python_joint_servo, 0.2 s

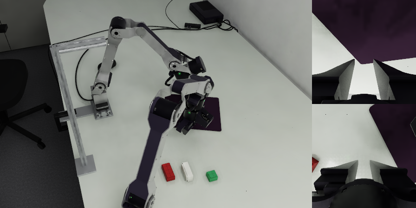R joints 41 123 90 -58 -7 97, 282 -9 66, -10 9 -99, 82 57 -3, 25. L joints -21 109 62 -15 18 22, 376 89 60, 30 -45 -84, 75 66 -9, 34. Camera -88 -726 955, 24 69 -68, 95 -32 0
right.servo_j([0.717, 2.148, 1.579, -1.012, -0.131, 1.698])
right.gripper.move(0.025)
left.servo_j([-0.368, 1.905, 1.078, -0.256, 0.321, 0.381])
left.gripper.move(0.034)

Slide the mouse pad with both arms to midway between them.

right.servo_j([0.770, 2.271, 1.793, -1.107, -0.042, 1.674])
right.gripper.move(0.024)
left.servo_j([-0.274, 1.876, 1.044, -0.242, 0.328, 0.363])
